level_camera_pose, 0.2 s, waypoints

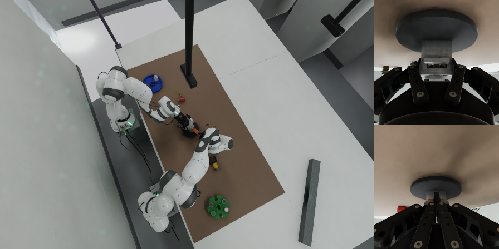R 106 1386 364, -54 74 40, -59 0 -80, 1. L 26 1392 424, 66 56 -50, 60 1 80, 55. Camera 1453, 0 95 31, 100 0 0
R526846341446574540441500420001 L507848356566556450560501580055

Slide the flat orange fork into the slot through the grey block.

R523847344446574540440499420000 L507848356566556450560501580015
